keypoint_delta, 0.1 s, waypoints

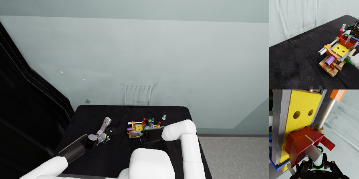R 152 1044 628, 15 53 83, -42 -73 54, 21. L -143 1020 519, 46 62 64, 81 0 -58, 13. Camera 1197, 2 71 70, 100 -3 0

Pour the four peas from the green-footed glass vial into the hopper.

R520491508460507498484537478 L498501501506498497499498502
